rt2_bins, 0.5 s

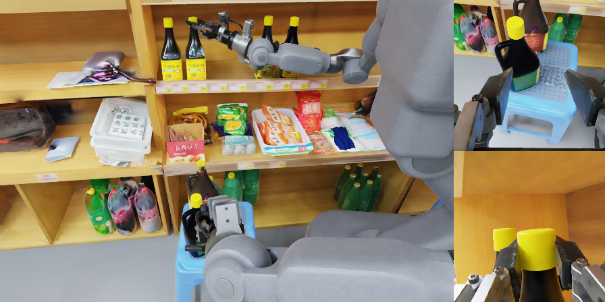R 656 -466 573, 92 -28 28, -29 -96 1, 32. L 474 249 306, 23 -77 -59, -96 -29 0, 51. Camera 397 704 870, 8 -79 -61, -99 -10 -1

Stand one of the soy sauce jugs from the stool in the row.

0 128 128 130 127 126 128 105 128 128 128 128 128 128 104
